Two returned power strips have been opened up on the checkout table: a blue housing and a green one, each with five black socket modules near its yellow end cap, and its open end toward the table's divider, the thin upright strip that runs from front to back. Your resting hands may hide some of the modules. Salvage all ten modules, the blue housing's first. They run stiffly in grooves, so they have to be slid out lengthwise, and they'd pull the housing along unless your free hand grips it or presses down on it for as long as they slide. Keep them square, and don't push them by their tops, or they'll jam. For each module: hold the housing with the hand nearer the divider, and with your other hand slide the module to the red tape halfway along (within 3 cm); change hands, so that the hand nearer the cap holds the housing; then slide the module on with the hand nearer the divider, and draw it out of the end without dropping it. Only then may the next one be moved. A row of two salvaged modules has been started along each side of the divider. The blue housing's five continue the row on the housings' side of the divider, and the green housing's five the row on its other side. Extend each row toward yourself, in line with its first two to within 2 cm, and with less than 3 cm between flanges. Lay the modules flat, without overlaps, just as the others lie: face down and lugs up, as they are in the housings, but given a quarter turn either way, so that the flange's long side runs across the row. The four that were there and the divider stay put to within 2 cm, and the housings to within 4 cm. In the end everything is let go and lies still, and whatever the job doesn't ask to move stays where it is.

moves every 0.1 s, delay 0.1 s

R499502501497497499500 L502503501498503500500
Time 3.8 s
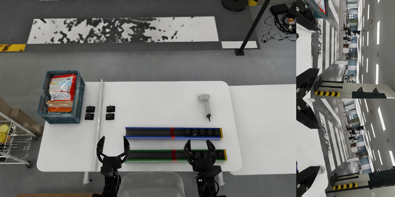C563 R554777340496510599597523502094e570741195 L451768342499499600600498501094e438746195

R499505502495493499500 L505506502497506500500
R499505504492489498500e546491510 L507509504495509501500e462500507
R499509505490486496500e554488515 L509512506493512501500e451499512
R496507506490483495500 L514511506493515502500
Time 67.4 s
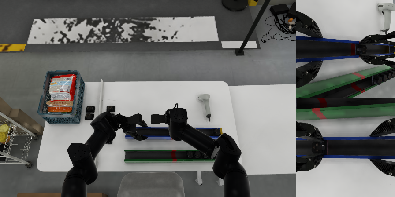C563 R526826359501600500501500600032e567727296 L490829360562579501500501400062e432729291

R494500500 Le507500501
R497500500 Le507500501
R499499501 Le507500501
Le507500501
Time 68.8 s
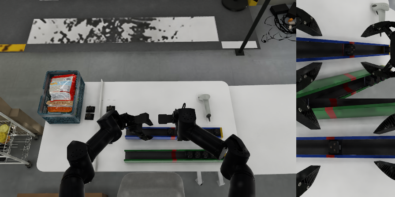C563 R538826359501600500502500600093e576726294 L500825360561579502500502400071e429727292

R533500499 L534494499
R525500499 L526497498
R523503500 L525498499501500500500
R522505500 L523501501
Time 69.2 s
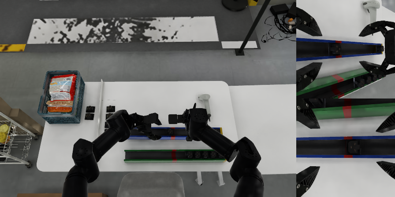C563 R550826359500600500501500600095e584725291 L511823360562579503500504400071e434727293

R521505499 L521499497501501500500
R516506499 L516500499
R513508499 L514502500
R516508500 L517500499501500500500
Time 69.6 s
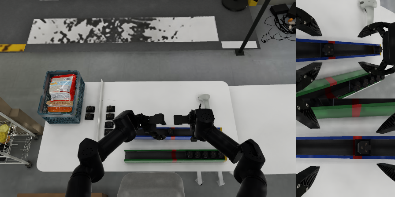C563 R556828359500600500501500600095e587724289 L519823360561579504500505400071e439727293

R509504500 L508500500
R507503500 L506501499
R507504500 L509501498
R509505499 L510500498
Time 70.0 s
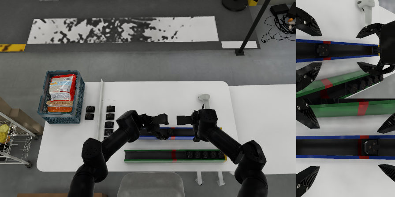C563 R560830359500600500501500600095e588725289 L522823360561579505500506400071e442727293

R507505499 L508500499
R504503500 L505500499
R505503500 L506500499501501499500
R505504500 L507500499
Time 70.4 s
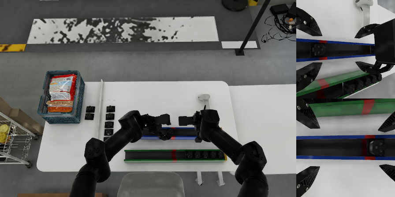C563 R563832359500600500501500600095e588725288 L525823360561579505500507400071e445727293

R505503500 L506501498
R503502500 L504501498
L502501499
L502500499
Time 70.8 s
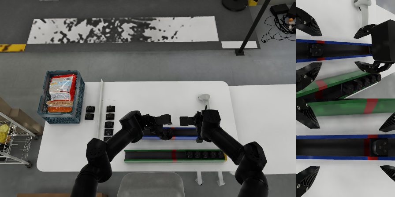C563 R564833359500600500501500600095e588725288 L526823360562578505500507400071e446727293

L501500498
L501500498
hold
hold
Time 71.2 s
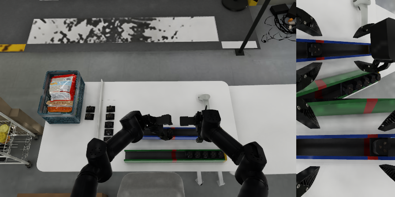C563 R564833359500600500502500600095e588725288 L527823359562578505499507400071e446727293

hold
R500500499500500500460 L500501500500499501460
R500500499500500500460 L501502499500499501460
R500500499500500500460 L502500498500500500460
R500499500500500500460 L501500499500500500460
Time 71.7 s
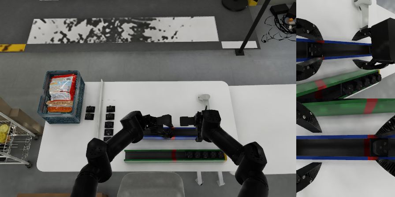C563 R564833359500600500502500600071e588725288 L527823359561579506500507400041e446727293

R500500500500500500460 L500500500500500500464
R500500500500500500460 L500500500500500500468
R500500500500500500460 L490501500499500500468
L480501500497500500468
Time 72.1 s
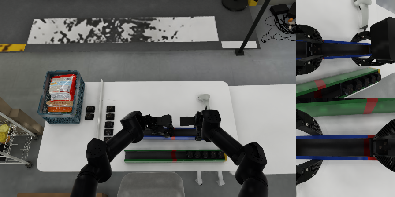C563 R564833359500600500502500600062e588725288 L527823359562579505500507400033e445727293

L468501502496500500490
L463501502496500500490
L468501502497499501490
L469501502
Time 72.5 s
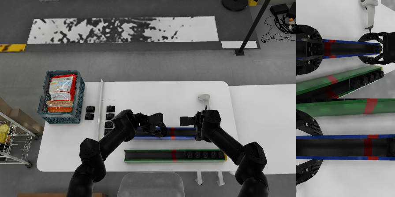C563 R564833359500600500502500600062e588725288 L515823359562578501499502400032e439727293

L465501501
L468501501
L470501500
L467501499
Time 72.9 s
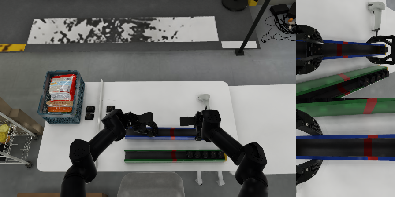C563 R564833359500600500502500600062e588725288 L503823359561579501500501400032e430727292

L469501500
L470501500
L468501499
L469501500
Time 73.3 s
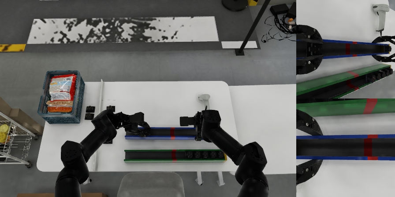C563 R564833359500600500502500600062e588725288 L491823359561579501499501400032e423726291

L469501501
L466501500
L468502501
L468501501
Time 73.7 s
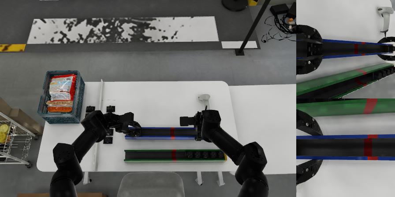C563 R564833359500600500502500600062e588725288 L478823359561579501499501400032e417726289

L466501500501500500490
L467502501
L467502500502499500490
L466501500503500500490
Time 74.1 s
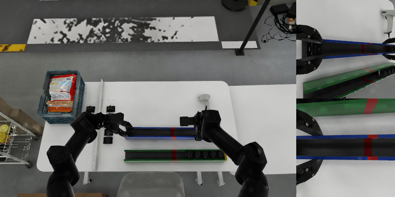C563 R564833359500600500502500600062e588725288 L466823360562578502499503400032e414725288

L467502500
L466500500502499501490
R502500499 L462498498
R504500499 L468499499
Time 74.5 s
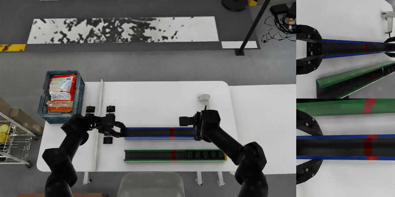C563 R562833359499600500501500600062e588725288 L456823359563577503498506400032e411725286

R508500499 L473497498500492503490
L492489494501490500490e451493469
R496500500 L496487487500487499490e451492463
R496500500 L500487489500484498490
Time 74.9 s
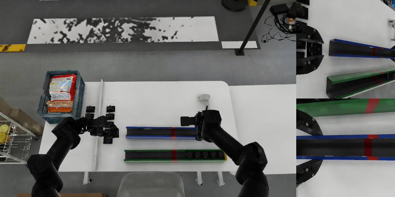C563 R565833359500600500502500600062e588725288 L445821358559580512511506401032e398723279

R496500500 L499490487499483498490
R497500500 L497494486499482499490
R498500500 L495498485499483499490
L496499486499483499490
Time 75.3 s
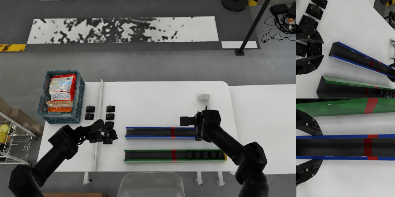C563 R565833359500600500502500600062e588725288 L442819354555579527538505408032e385719266

L494501487499482499490
L495501487499482499490
L493503486499482499490
L494503487499483499490
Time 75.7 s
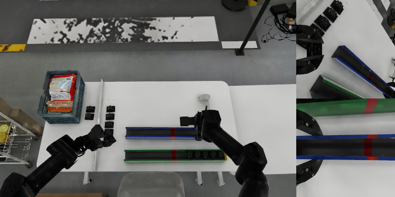C563 R564833359500600500502500600062e588725288 L439820349546579540562504422032e380717258

L493504487499482499490
L493503488500482499490
L493503486499482499490
L493503487499482499490
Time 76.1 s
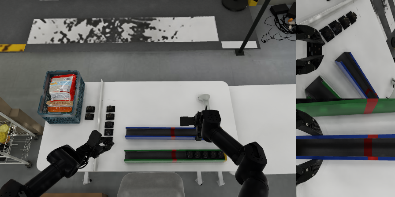C563 R564833359500600500502500600062e588725288 L435821344534579551581502442032e377717252

L494504489500482499490
L494507490500482499490e502510485
L495510492500482499490e506515487
L498512495500481498490
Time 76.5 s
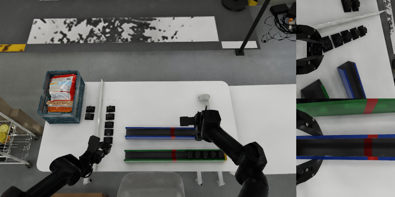C563 R564833359500600500502500600062e588725288 L431824340519579558594502466032e377719247

L500513498500481499490
L500513500500483499490
L502508501500490499490
L500507502500493500490
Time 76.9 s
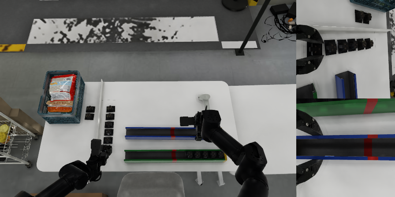C563 R564833359500600500502500600062e588725288 L430829339505579561600501490032e382726244

L500506504501493500490
L501507503501494499490
L500506502500495499490
L499505502500497500490
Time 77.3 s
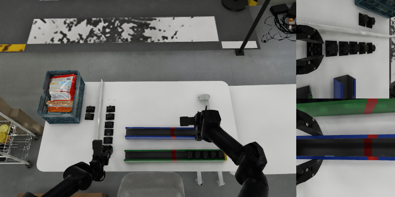C563 R564833359500600500502500600062e588725288 L430832339500579561600500499032e385730244

L501505503
L500504503
L501502502
hold
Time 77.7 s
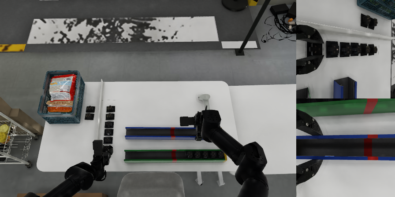C563 R564833359500600500502500600062e588725288 L430834340499579561600501501032e386732244

hold
hold
R500499500500500500514 L501499501500500500540
R500499500500500500511 L501499501500500500540
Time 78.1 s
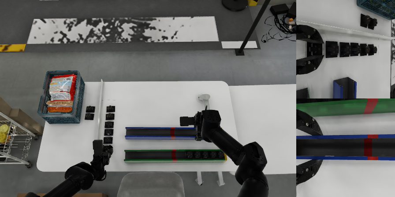C563 R564833359500600500502500600062e589725288 L430834340499579561600501501033e386732244

R510493500500500500510 L501489500500500500540
R521488500500500499505 L501479500500500500540
R531487501 L504473504501503500529
R533489500 L509472506501506500519
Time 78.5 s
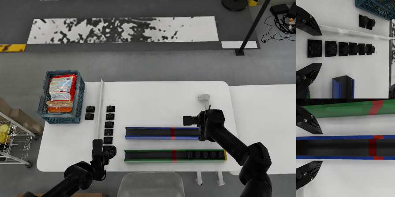C563 R570830359500600500502500600072e592723287 L431830340499579561600501500079e384729244

R537490499 L511472507501508500509
R524494499 L507481506501505500500
R524497500 L513490508500509500500
R529498499 L522496508500514500500
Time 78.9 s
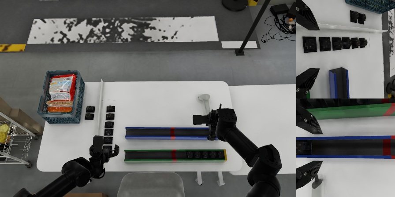C563 R581827358500600500501500600072e598720284 L435822341506579561600500490094e381726246

R530498500 L517496509501511500500
R521499500 L519499508500512500500
R515499500 L525500510500517501500
R513499500 L528498513500519500500
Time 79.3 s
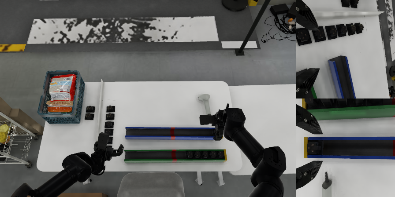C563 R590826358500600500501500600072e600719283 L444821344518579559595500470094e383726251

R506499500 L528499512500518500500
L527499513501518501500
L529499511500519500500
L527499512500518500500
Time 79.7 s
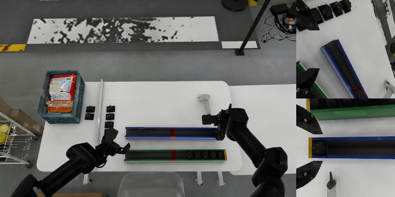C563 R592826358500600500502500600072e601718283 L457821348534579551583500445094e386727258

L526499513501518501500e515504520
L528500512500519501500
L528500512500518500500
L526500513501518500500
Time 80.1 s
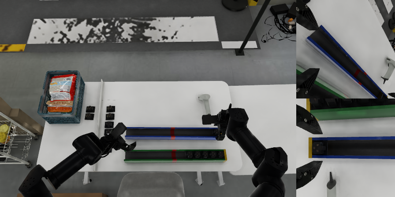C563 R592826358500600500502500600072e601718283 L469821352547579539564500423094e393728267

L526501512500518500500
L525505512500518501500
L522508512501517501500
L512508507501510501500
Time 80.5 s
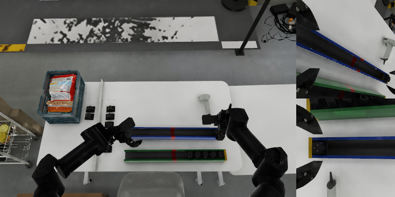C563 R592826358500600500502500600072e601718283 L481822356556579525541500409094e401728277

L507509506500509501500
L509510504500512500500
L509508506500511500500
L501506504500505501500
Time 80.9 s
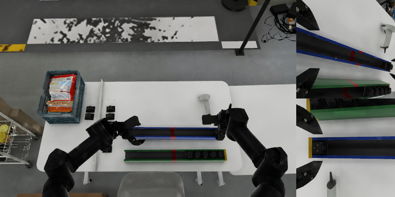C563 R592826358500600500502500600072e601718283 L486826358560579515525500403094e410728283

L501505505501506501500
L504505503500509500500
L504505503500509500500
L501506504501508501500
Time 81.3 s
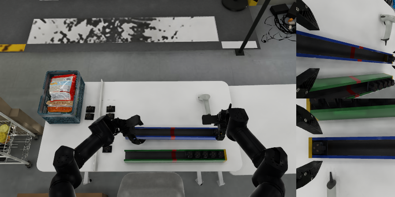C563 R592826358500600500502500600072e601718283 L488828358561579508513500401094e418729287

L501506504500508501500
L503505503500509500500
L500504504500506500500
L496504503
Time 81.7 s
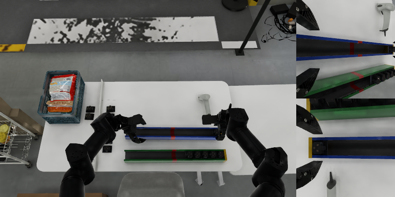C563 R592826358500600500502500600072e601718283 L491829359562578500500500400094e430729291

L495502503e501500500
L498500502e495500499
L502499501e495501499
Le493500499
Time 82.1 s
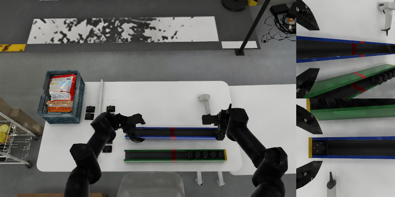C563 R592826358500600500502500600072e601718283 L489830360561579500499500400094e435729292

Le492500499
Le492500499
Le492500499
Le492500499
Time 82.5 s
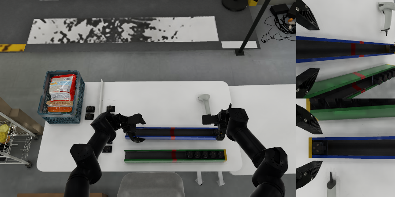C563 R592826358500600500502500600072e601718283 L490830360562579500499500400094e435729292

Le492500499
Le492500499
Le492500499
R500500500500500500460 L500500500500500500460e492501499
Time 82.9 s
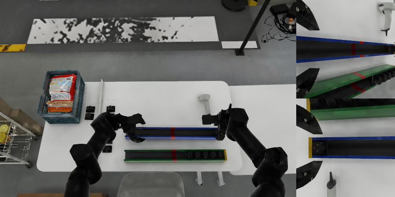C563 R592826358500600500502500600072e601718283 L490830360562579500500500400094e435729291

R500500500500500500460 L500499500500500500460e491500499
R500500500500500500460 L501499500500500500460e491500499
R500500500500500500460 L498500500501500501460
R500500500500500500464 L498500501501500500460e494500499
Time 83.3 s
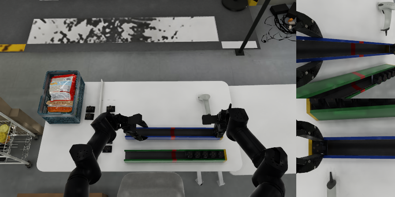C563 R592826358500600500502500600034e601718283 L490830359562579500499500400062e435729291

R500500500500500500469 L499500500500500500460
R489500500500500500469 L499500500500500501460
R478500500500500500469
R465501500
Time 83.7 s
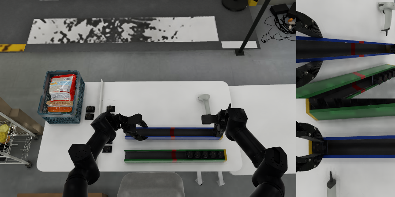C563 R591825358501600500502500600032e601719283 L490830359561579500499500400062e433729291

R462501500
R468500499
R469500499
R467501499
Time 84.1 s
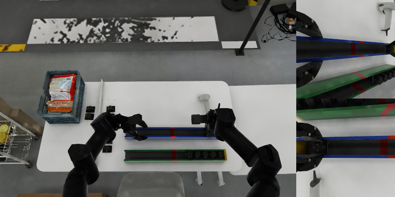C563 R578825359501600500502500600032e597721285 L490830359561579500499501400062e433729291

R468501499
R468500499
R467500499
R467500499
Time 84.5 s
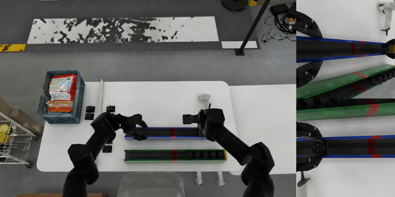C563 R566826359501600500502500600032e592723287 L489830359561579500499501400062e433729291

R468500499
R467500500
R468500500
R469500500
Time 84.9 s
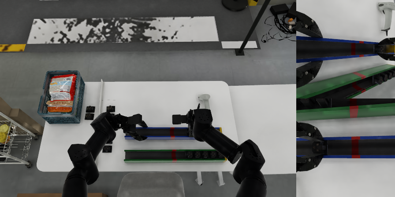C563 R552826359500600500502500600032e585725289 L489830359561579500499501400062e433729291

R468500500
R469500500
R473500500
R476500500
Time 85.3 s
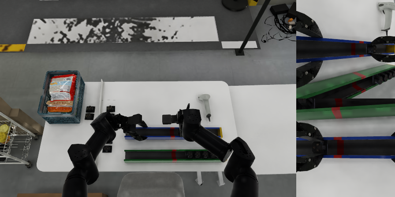C563 R540826359500600500502500600032e578727292 L489830359561579500499501400062e433729291

R475500499
R485500499
R489501499
R489501500
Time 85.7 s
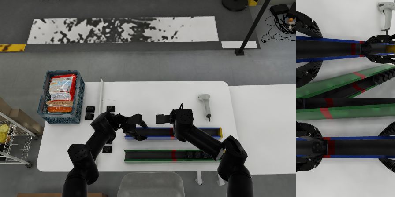C563 R532826359500600500502500600032e572728293 L489830359561579500499501400062e433729291

R488500499
R491500500
R492500500
R492500499
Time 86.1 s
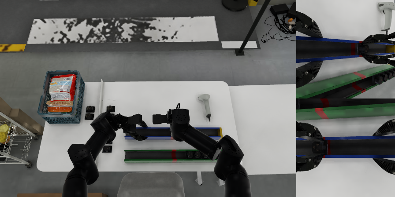C563 R528826359500600500502500600032e569728294 L489830359561579500499501400062e433729291

R493500499
R493501499
R494501500
R497500500
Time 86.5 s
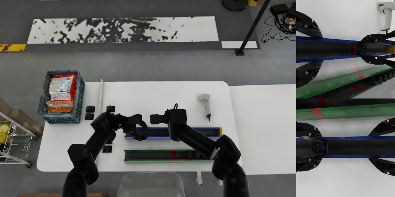C563 R526826359500600500502500600032e567728295 L489830359561579500499501400062e433729291

hold
hold
hold
R500500499500500500540 L501500500500500500514
R500500499500500500540 L500499500500500500510
